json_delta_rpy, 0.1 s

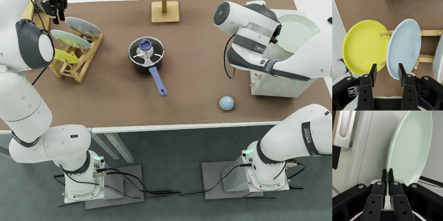R 375 -418 256, 20 -76 -62, 17 -60 78, 5. L 532 453 261, -40 13 -91, 86 -29 -42, 42. Camera -234 23 988, 41 0 -91, -4 -100 -2

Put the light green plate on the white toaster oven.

{"right": {"position": {"x": -1.1, "y": 0.9, "z": -4.9}, "rotation": {"roll": 0.3, "pitch": 0.6, "yaw": 0.0}, "grip": 0.00}, "left": {"position": {"x": -3.2, "y": 0.7, "z": -8.0}}}
